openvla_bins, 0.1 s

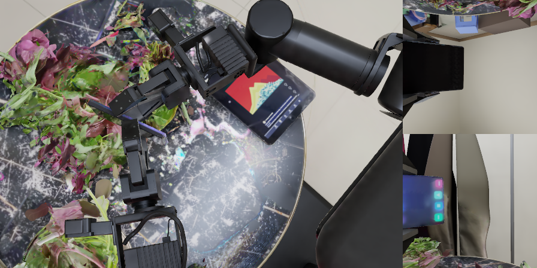R -137 -32 676, -84 53 -13, 0 23 97, 67. L -114 -6 671, -18 -96 23, 0 -23 -97, 67. Camera 898, 0 -23 -97

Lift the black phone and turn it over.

128 128 128 128 128 128 63 128 128 128 128 128 128 62
